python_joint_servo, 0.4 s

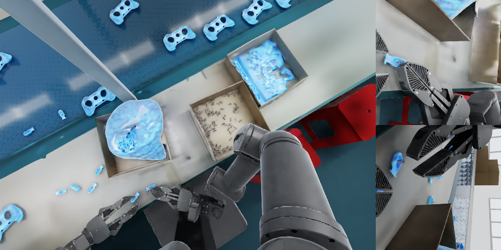R joints 148 -144 -47 -88 -10 -43 -68, 129 -3 27, 63 75 -17, 77 -64 0, 3. L joints 43 59 -18 -127 3 -2 -32, 128 72 55, 9 -84 -53, -99 -11 0, 27. Camera 188 -196 701, 15 -7 -99, -49 -87 -1
right.servo_j([2.592, -2.520, -0.813, -1.533, -0.177, -0.755, -1.178])
right.gripper.move(0.003)
left.servo_j([0.743, 1.034, -0.306, -2.210, 0.050, -0.037, -0.560])
left.gripper.move(0.027)

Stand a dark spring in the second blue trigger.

right.servo_j([2.588, -2.518, -0.813, -1.531, -0.181, -0.759, -1.172])
right.gripper.move(0.000)
